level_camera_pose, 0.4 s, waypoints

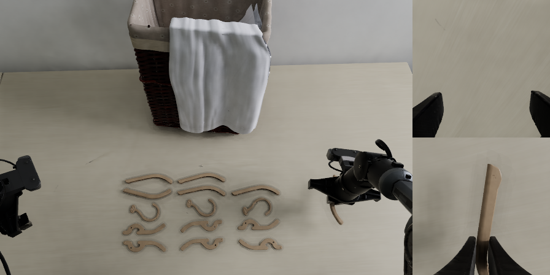R 335 796 255, 0 100 0, 98 0 -20, 11. L -424 732 207, -2 100 2, 54 2 -84, 80. Camera 855, 1 88 48, 100 -1 0
R584699314500600500598500480011 L394683302498600502554502416080

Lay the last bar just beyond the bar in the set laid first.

R571699319498600504596501528000
